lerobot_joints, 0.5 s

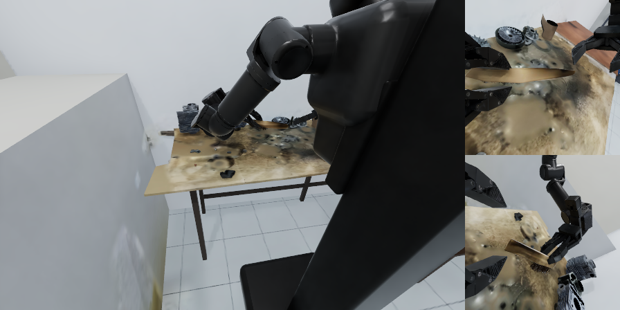R joints -17 -48 29 -109 -52 40 51, 359 -41 185, -3 94 -33, 84 -16 -53, 84. L joints -26 34 -19 -80 -19 -42 -71, 464 122 145, 14 -73 -67, -63 45 -63, 30. Camera -447 413 555, 82 -12 -55, -15 -99 0
{"right_j1.pos": -17.2, "right_j2.pos": -47.6, "right_j3.pos": 28.7, "right_j4.pos": -109.1, "right_j5.pos": -51.9, "right_j6.pos": 40.2, "right_j7.pos": 51.2, "right_grip.pos": 82, "left_j1.pos": -25.7, "left_j2.pos": 34.3, "left_j3.pos": -18.8, "left_j4.pos": -80.0, "left_j5.pos": -19.1, "left_j6.pos": -41.9, "left_j7.pos": -71.2, "left_grip.pos": 29}

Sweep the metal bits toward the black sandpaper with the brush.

{"right_j1.pos": -17.2, "right_j2.pos": -47.6, "right_j3.pos": 28.7, "right_j4.pos": -109.1, "right_j5.pos": -51.9, "right_j6.pos": 40.2, "right_j7.pos": 51.2, "right_grip.pos": 83, "left_j1.pos": -41.9, "left_j2.pos": 35.4, "left_j3.pos": -41.9, "left_j4.pos": -70.3, "left_j5.pos": -14.0, "left_j6.pos": -25.2, "left_j7.pos": -84.6, "left_grip.pos": 0}
